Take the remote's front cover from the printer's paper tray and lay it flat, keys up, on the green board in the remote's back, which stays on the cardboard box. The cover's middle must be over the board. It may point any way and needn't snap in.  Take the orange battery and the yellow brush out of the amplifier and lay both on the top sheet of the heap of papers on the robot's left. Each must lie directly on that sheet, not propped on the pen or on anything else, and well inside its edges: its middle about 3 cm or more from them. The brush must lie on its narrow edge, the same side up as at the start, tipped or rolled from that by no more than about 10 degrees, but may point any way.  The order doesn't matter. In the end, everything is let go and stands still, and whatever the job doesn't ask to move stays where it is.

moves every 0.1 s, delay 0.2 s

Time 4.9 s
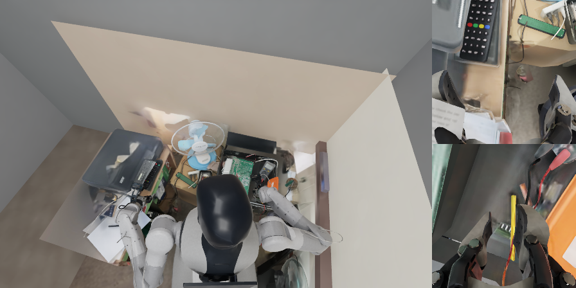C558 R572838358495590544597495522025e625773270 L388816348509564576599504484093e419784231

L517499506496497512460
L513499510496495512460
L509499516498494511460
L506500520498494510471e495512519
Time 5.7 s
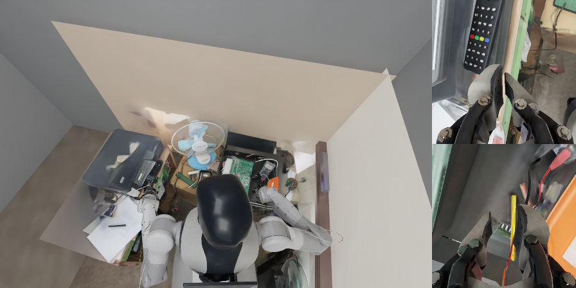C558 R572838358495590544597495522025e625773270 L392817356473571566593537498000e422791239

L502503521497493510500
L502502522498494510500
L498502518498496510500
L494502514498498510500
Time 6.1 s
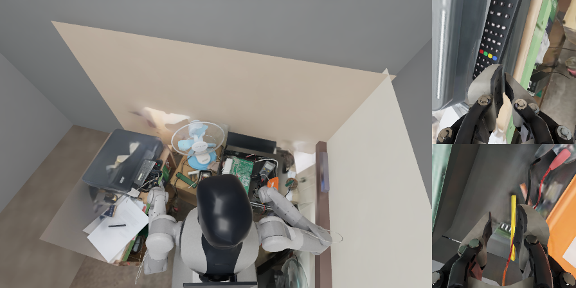C558 R572838358495590544597495522025e625773270 L391818363455568558585552505000e421795250

L490502509499499508500
L489502506500500507500e503502505
L493500503500500505500e505502502
hold
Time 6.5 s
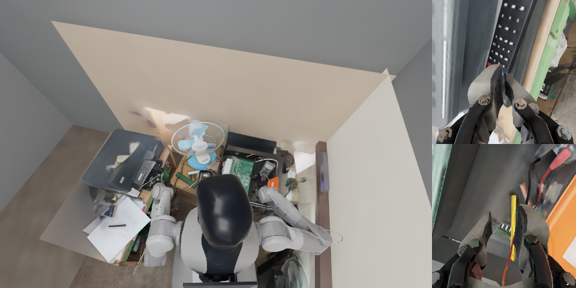C558 R572838358495590544597495522025e625773270 L388818368445562555578563507000e419797257

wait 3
L498501500
L496501501
L495501501
L495500501
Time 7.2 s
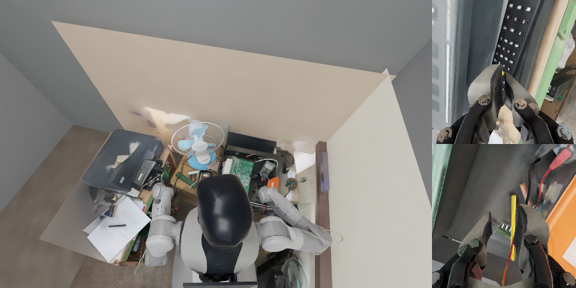C558 R572838358495590544597495522025e625773270 L386819369443561555576565506000e420798257

L496500501500499499500e507503503
L496501501e509503503
L496501502
L495502501
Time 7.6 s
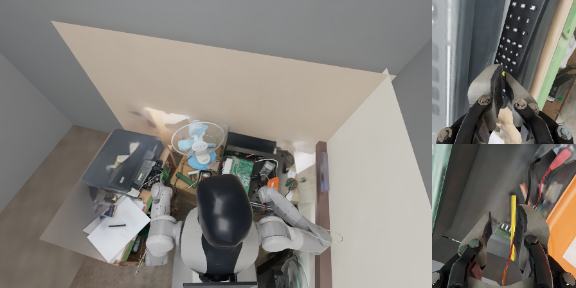C558 R572838358495590544597495522025e625773270 L385819369443562555576564507000e421798258

L496501501
L497503500
L498503500
L499504500e507502501
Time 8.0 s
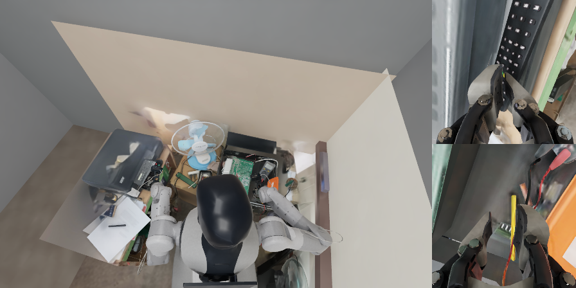C558 R572838358495590544597495522025e625773270 L384820369443562555577564507000e422798258

L499504500e508502500
L500505500
L499504500
L499502500
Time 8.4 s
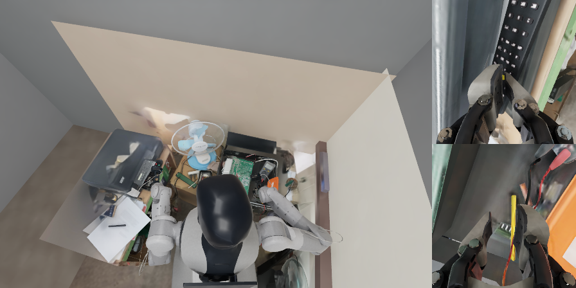C558 R572838358495590544597495522025e625773270 L383821369443562555577564507000e424799258

L499502499
L500500500
hold
hold
hold
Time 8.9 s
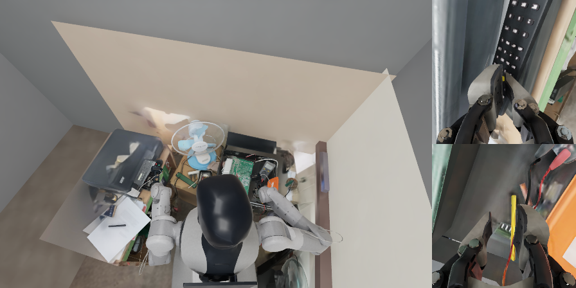C558 R572838358495590544597495522025e625773270 L383822370443561555576564507000e424799258

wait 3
L500501496
L500501492
L499501493
L499501493
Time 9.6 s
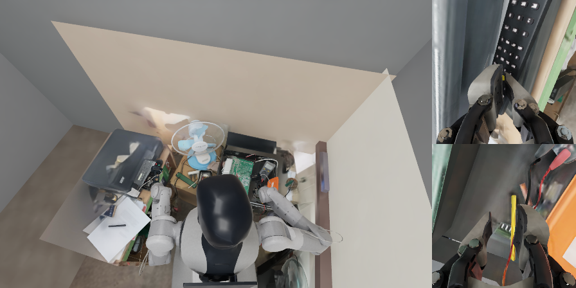C558 R572838358495590544597495522025e625773270 L383822369443561555576564507000e424799257

L499501492
L500501492
L500502492
L500501492
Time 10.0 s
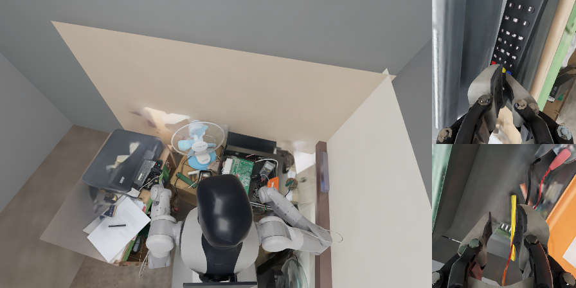C558 R572838358495590544597495522025e625773270 L383822367443561555576564507000e424798255

L499501493
L499501494
L500501494
L500501494
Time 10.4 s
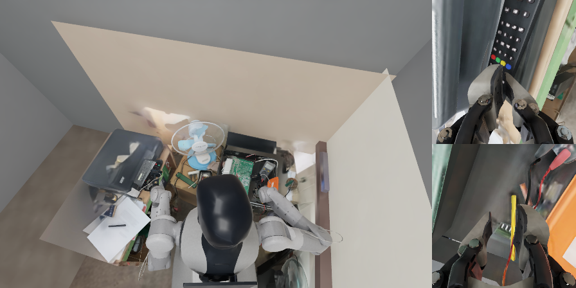C558 R572838358495590544597495522025e625773270 L383822364443561555576564507000e425797252

L500501494
L499501494
L499501495
L499501495
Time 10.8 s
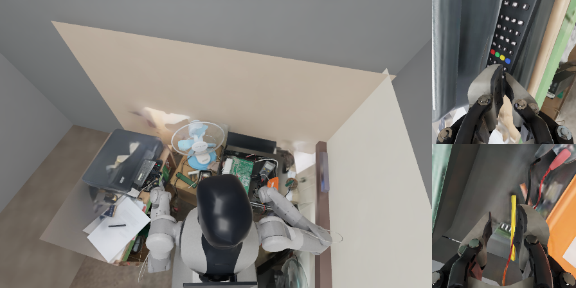C558 R572838358495590544597495522025e625773270 L383822362443562555576564507000e425797250

L500500495
L499500495
L499499495
L499499496
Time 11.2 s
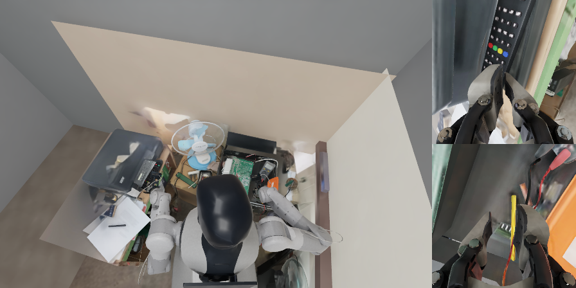C558 R572838358495590544597495522025e625773270 L383822361444562554577564507000e425796249

L500499498
hold
hold
L500499500
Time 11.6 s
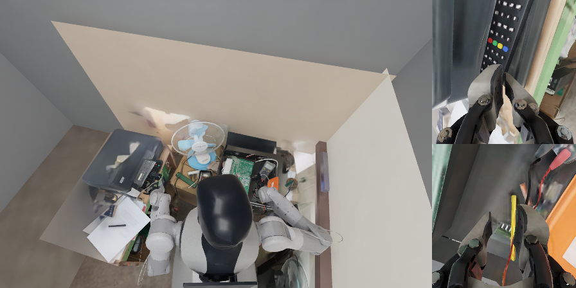C558 R572838358495590544597495522025e625773270 L383823359443562554577564507000e425796247

L500500500
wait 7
L502494504
L504488507
L507489521
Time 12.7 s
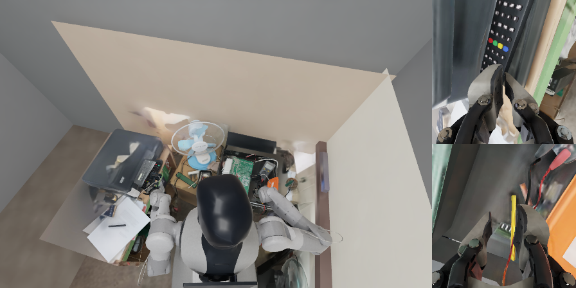C558 R572838358495590544597495522025e625773270 L383823359443562554577564507000e425796248

L509494531
L510498536
L510499536
L508499535
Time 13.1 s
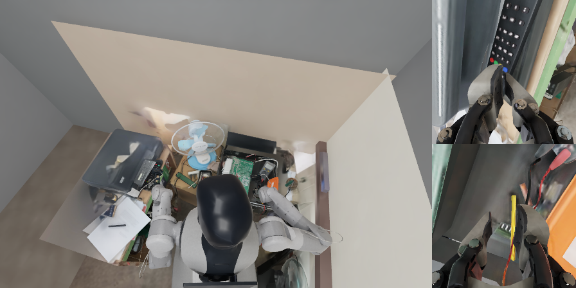C558 R572838358495590544597495522025e625773270 L386820367443562554577564507000e425799256

L506499534
L501500526e508504527
L498500519e508502519
L498501509
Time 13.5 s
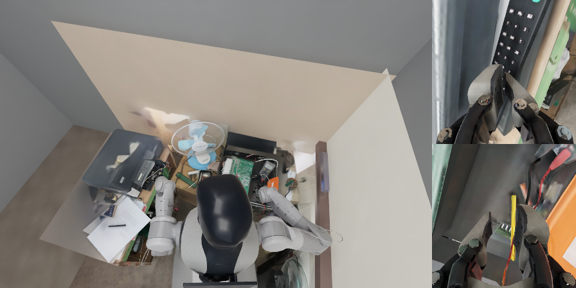C558 R572838358495590544597495522025e625773270 L388820380443562555576564507000e425801269

L498499503
hold
hold
hold
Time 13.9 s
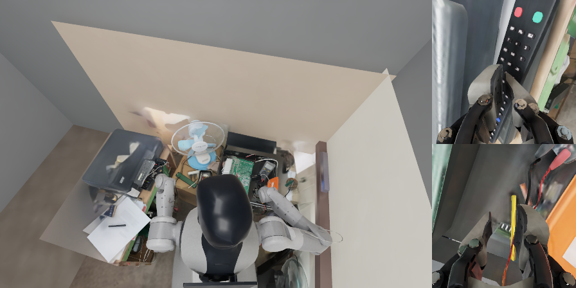C558 R572838358495590544597495522025e625773270 L387821384443562555577564507000e427801273

hold
L500500500
L500501500
hold
L500502500
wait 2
L500502500
L500502500
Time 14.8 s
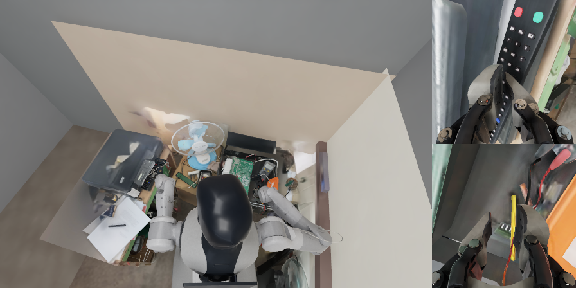C558 R572838358495590544597495522025e625773270 L387821384443562555577564507000e427801273

L500502500
L500502497
L499502495
L499501493
L499501493
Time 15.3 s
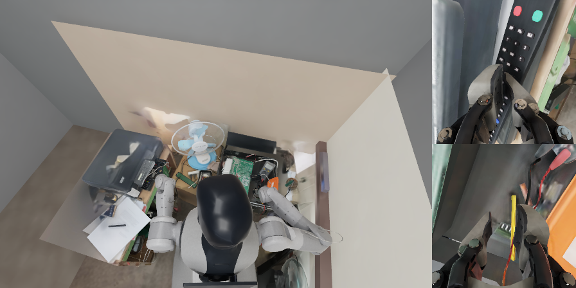C558 R572838358495590544597495522025e625773270 L387821383443561555576564507000e427801272

L499502495
L500502495
L500502494e508501495
L500502494e509501496
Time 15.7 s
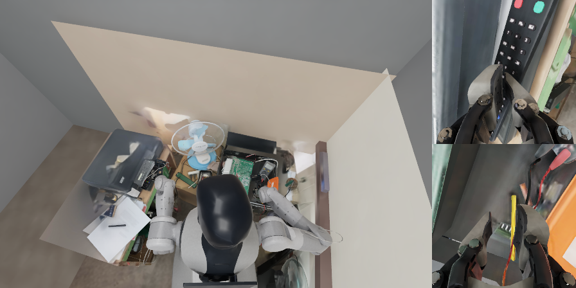C558 R572838358495590544597495522025e625773270 L387821382443561555576564507000e427801270

L501503494
L501503494
L501503494
L501503495
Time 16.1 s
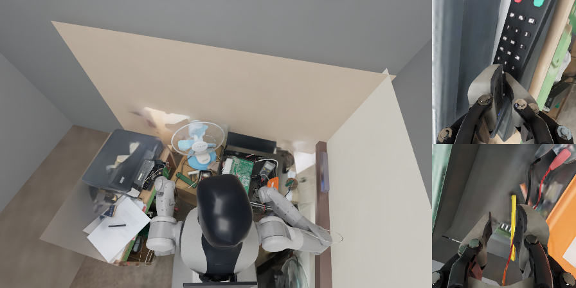C558 R572838358495590544597495522025e625773270 L387821380443561555576564507000e429802269

L501503494
L501503494
L501503494
L500503494e508501497
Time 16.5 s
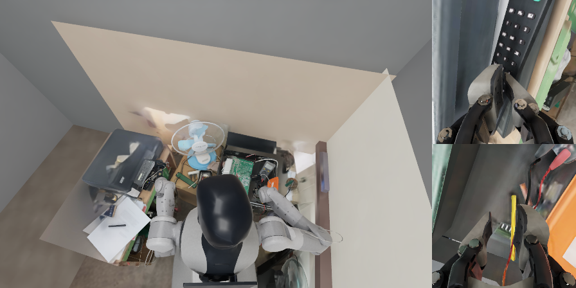C558 R572838358495590544597495522025e625773270 L388821379443561555576564507000e430802267

L500503494e509501496
L501503494
L501504494
L501504495
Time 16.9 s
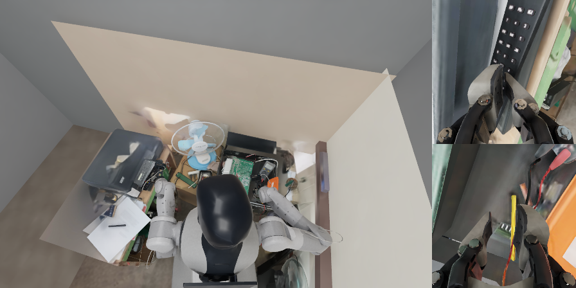C558 R572838358495590544597495522025e625773270 L388821377443561555576564508000e432802266

L501504496
L500504497
L500504497
L501504497
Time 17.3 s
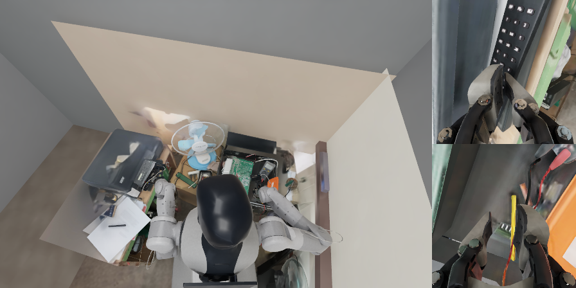C558 R572838358495590544597495522025e625773270 L388821376443561556576564508000e432802265

L500500500500500500500
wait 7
L500498500502500499500
L500495500505501499500
L500494499508502498500
L499494499509501498500
L497496498510501497500
L498497498511502497500
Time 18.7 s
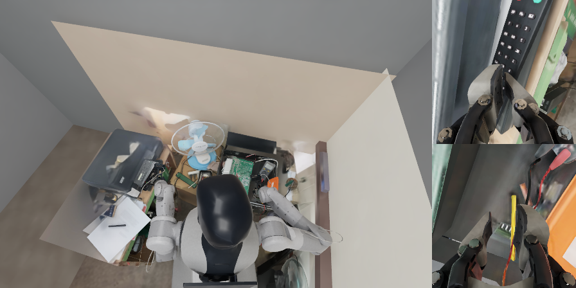C558 R572838358495590544597495522025e625773270 L388820377445557561578562511000e432801261

L496498497511501497500
L497499497511501497500
L496498497511502497500
L496499497511502497500
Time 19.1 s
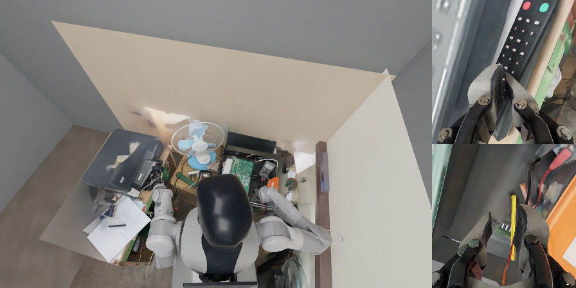C558 R572838358495590544597495522025e625773270 L388819377450549571581556519000e433800255

L493501498508500498500
L492503499504500499500
L494501500
L497500499
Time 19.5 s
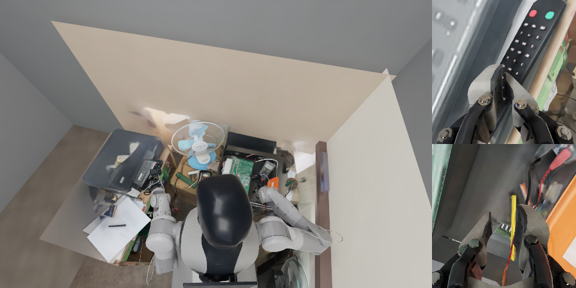C558 R572838358495590544597495522025e625773270 L386818377453540578583550524000e434798250

hold
hold
hold
L499501499
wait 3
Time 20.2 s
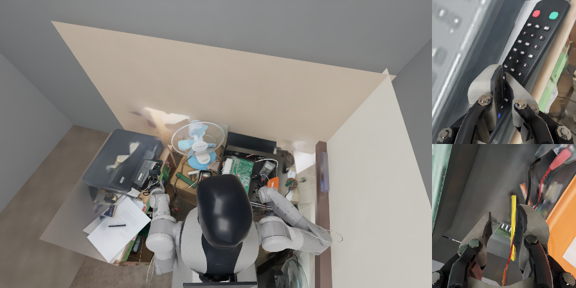C558 R572838358495590544597495522025e625773270 L386819377453539579583550525000e434798250

L499502500
hold
hold
L500502498
L501502496
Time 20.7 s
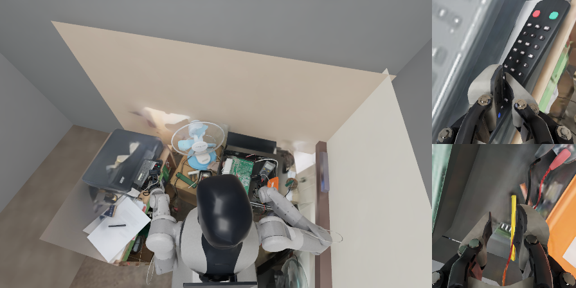C558 R572838358495590544597495522025e625773270 L385819377453539579583550525000e434798250

L501502494
L502502494
L502502495
L502502495
L502502495
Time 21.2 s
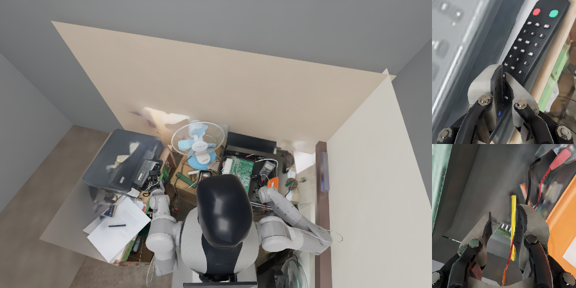C558 R572838358495590544597495522025e625773270 L386819375453539579583550525000e434797248

L502502495
L502502495
L502502495500500499500
L502502495
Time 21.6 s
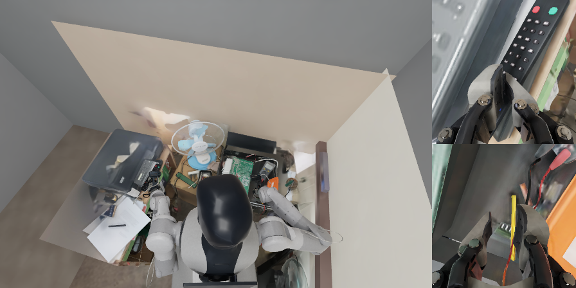C558 R572838358495590544597495522025e625773270 L386819373453539579583550525000e435797247

L502502495
L502502495
L502502495
L502502497
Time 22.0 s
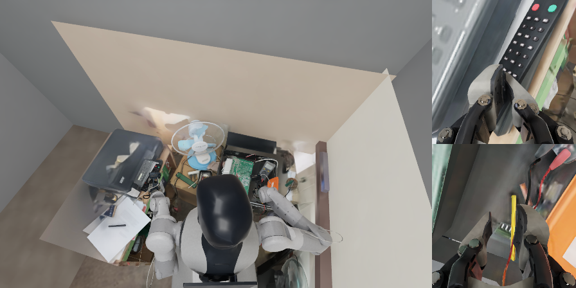C558 R572838358495590544597495522025e625773270 L386818372453538579583550525000e435796245

L502503498
L501503499
L501502499
L500500500
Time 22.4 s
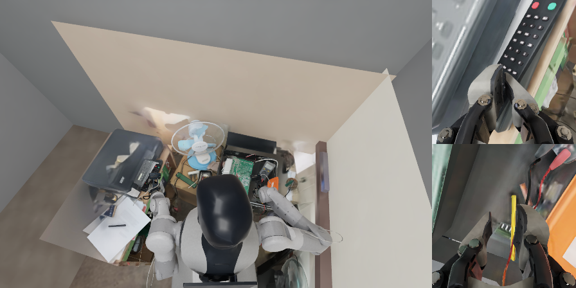C558 R572838358495590544597495522025e625773270 L387818371453539579583550525000e436796244

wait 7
L504496496500501499500
L508492491499502498500
L508493484497505495500
L506494480496507492500
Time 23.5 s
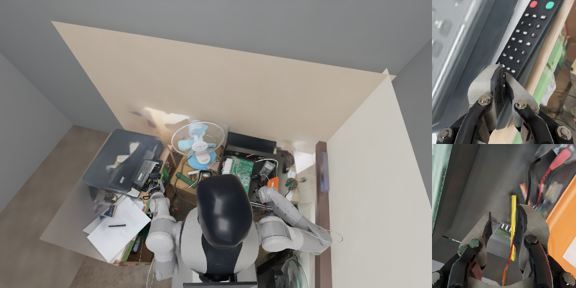C558 R572838358495590544597495522025e625773270 L388818370454541579584549524000e436795243

L502495476495507492500
L502494475495507492500
L502495475495507492500
L502495476495507493500
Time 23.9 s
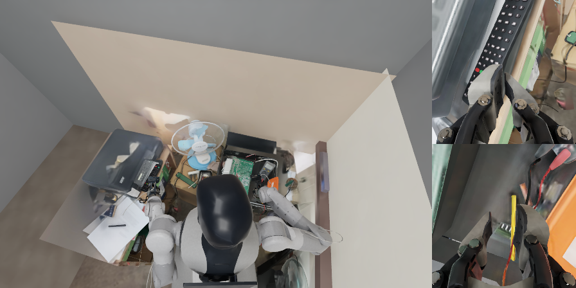C558 R572838358495590544597495522025e625773270 L392818362469551580592538512000e435791236

L499496486498504497500
L497496496
L499497501
L500497501
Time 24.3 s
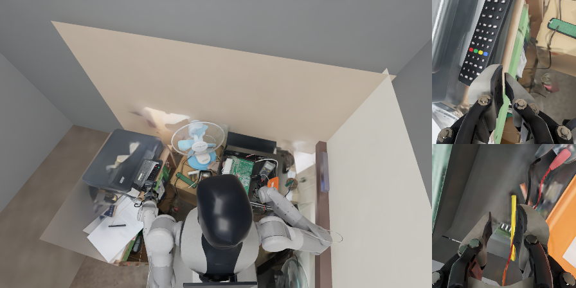C558 R572838358495590544597495522025e625773270 L393818354479558579595530503000e433787231

L500497501
L500497502
L500497502
L500497502
L500497502
L500497502
L500497502
L500497501
L500498501
hold
L499501496497503496540
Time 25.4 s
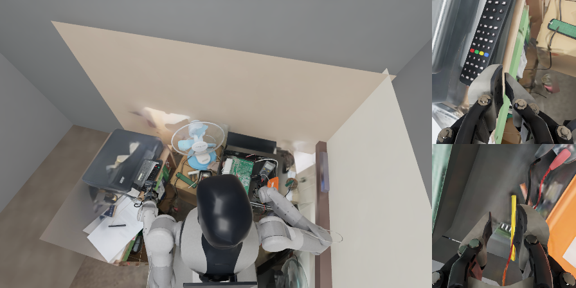C558 R572838358495590544597495522025e625773270 L393817354479558579595531503000e433787231

L497503491495506492540
L492503489494506492540
L491504488494506492540
L492504488494507492540
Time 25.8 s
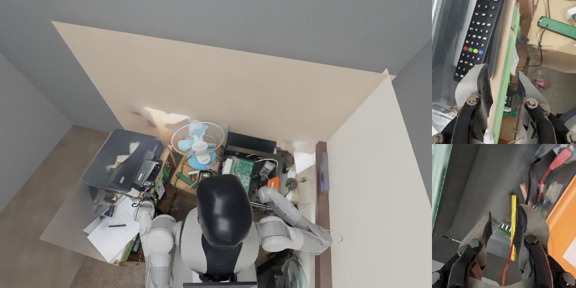C558 R572838358495590544597495522025e625773270 L394818352489562578597522496035e429787231

L491505487494507492540
L491505488494507492540
L490505488493506492530
L484506494495504495516
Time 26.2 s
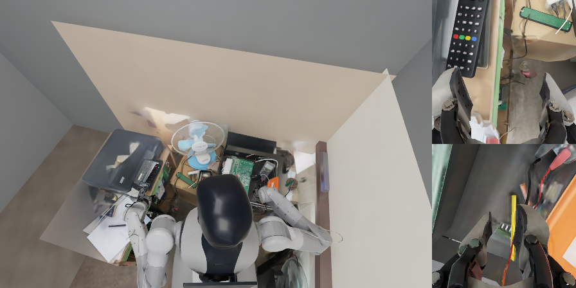C558 R572838358495590544597495522025e625773270 L393819348507568573598508484090e421784231

L478507500497502497505
L486504502e483492503
L494501501e491493499
L500502499
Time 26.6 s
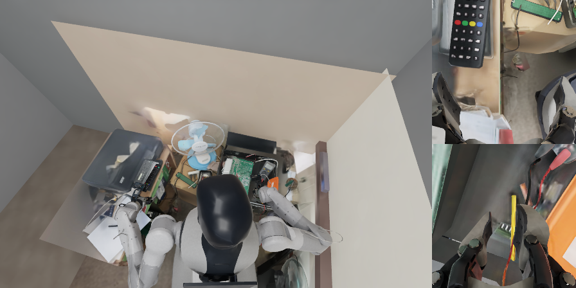C558 R572838358495590544597495522025e625773270 L387821346516571569598500478113e412782232

L500502499
hold
hold
hold
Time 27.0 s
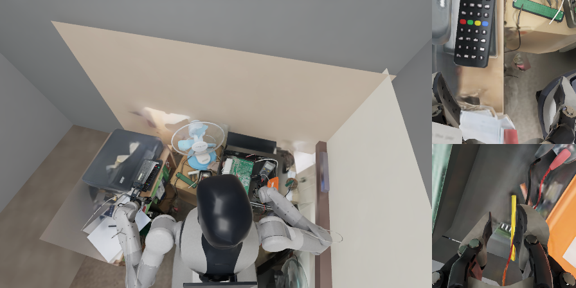C558 R572838358495590544597495522025e625773270 L386821346516571568598499478113e410781232

R500502499 L500502500
R500504499 L500503502
R501505498 L500503503
R501505498 L500502504
R501504498 L500502503e493494499
R501504499 L500502503e492493498
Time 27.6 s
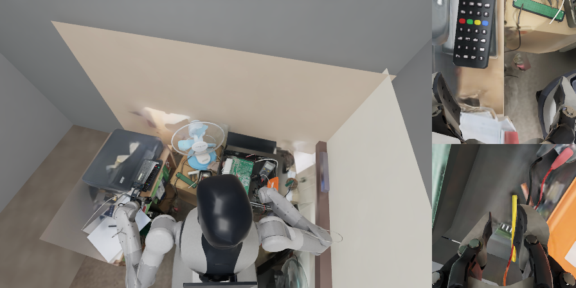C558 R572839358494590544597495522025e625774270 L386822346516571568598499478113e410781233

R501505498 L500504501500500501500
R500506498 L500504502
R500506497 L500503503
R500505498 L500502503e494497501
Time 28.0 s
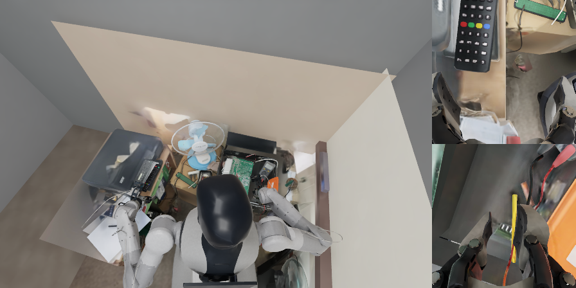C558 R572840357495589544598495522025e625774269 L386823348515571569598500478113e408779233

R501505498 L500501504e494496501
R502505498 L501502502
R502505497 L502502503
R502505498 L501501504
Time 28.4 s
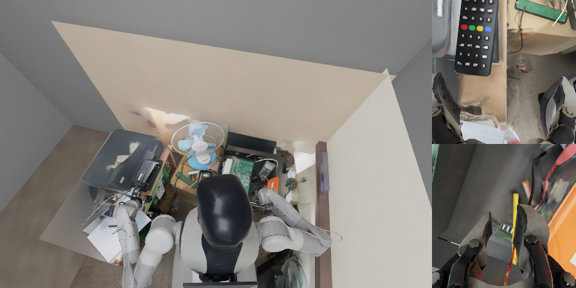C558 R572842357494590544597495522025e625774269 L386824349515571569598500478113e406779233

R502504499 L501500503
R502504498 L501501503
R502504498 L501501503
R503504498 L501501503
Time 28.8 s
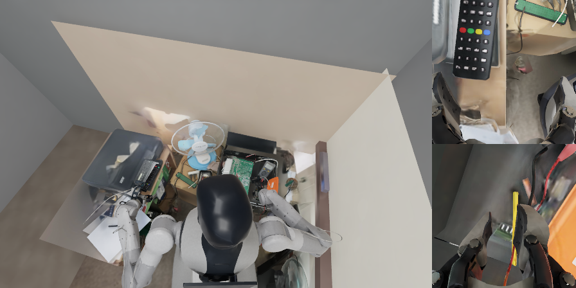C558 R572844356494590544597495522025e625774268 L386824350515571569598500478113e406779234

R504504498 L501501503
R503504498 L501501503
R504503498 L500500503
R504503498 L500501503
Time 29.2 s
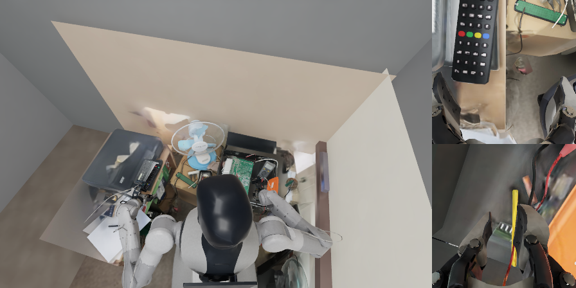C558 R573845355494590544597495522025e625773267 L387824351515571569598500478113e406780235

R505503498 L501501503
R504504498 L501501503
R504503498 L501500503
R504502497
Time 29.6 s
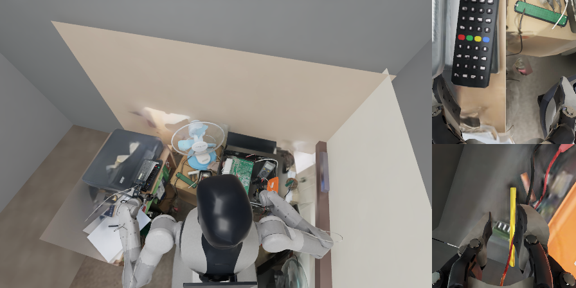C558 R574846355494590544597495522025e625773267 L387825352515571569598500478113e405780235

R505502498
R504502498
R505503498
R504502498
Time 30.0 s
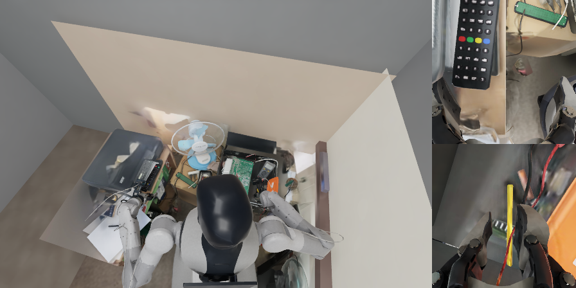C558 R575846354494590544597495522025e625772266 L387825353515571569598500478113e405780236

R504503498
R503504499
R503505499
R502505499
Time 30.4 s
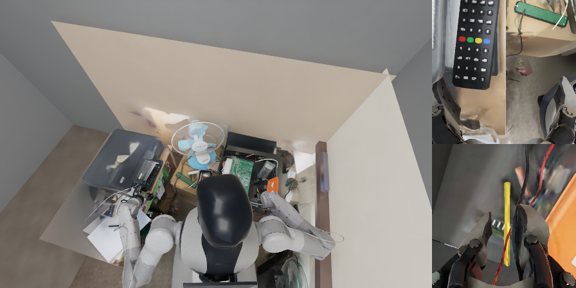C558 R576847354494590544597495522025e626771265 L387825353515571569598500478113e405780236

R501505498
R501505499
R501505499
R501505499
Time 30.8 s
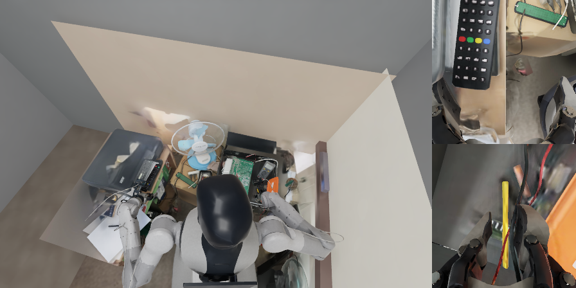C558 R577849353495590544597495522025e626771265 L387825353515571569598500478113e405780236

R501505500
R501504500
R501504501
R501504501
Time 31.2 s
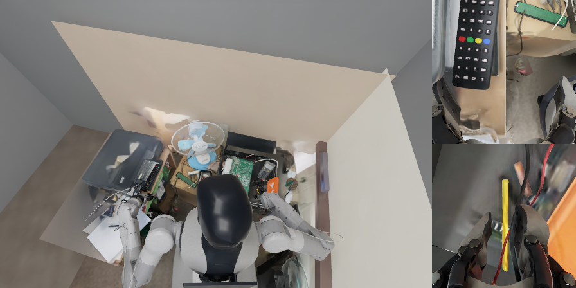C558 R577851353495590544597495522025e625772265 L387825353515571569598500478113e405780236

R501505500
R501504500
R501504501
R501504501
